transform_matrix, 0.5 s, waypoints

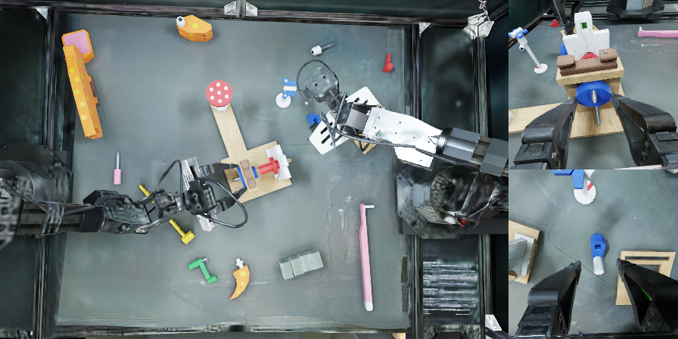R 159 -187 81, 21 16 -96, 68 -73 3, 44. L 33 -1 72, 34 -87 -36, -94 -33 -10, 43. Camera 10 10 846, 5 -6 -100, 1 -100 6
right matrix: 0.703 0.679 0.211 0.159 0.661 -0.733 0.158 -0.187 0.262 0.029 -0.965 0.081; gripper: 0.044
left matrix: 0.032 -0.940 0.341 0.033 -0.370 -0.328 -0.869 -0.001 0.929 -0.098 -0.358 0.072; gripper: 0.043

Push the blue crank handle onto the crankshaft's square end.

right matrix: 0.709 0.678 0.194 0.170 0.655 -0.735 0.174 -0.181 0.261 0.004 -0.965 0.031; gripper: 0.045
left matrix: 0.031 -0.940 0.339 0.032 -0.369 -0.326 -0.870 -0.001 0.929 -0.098 -0.357 0.072; gripper: 0.000
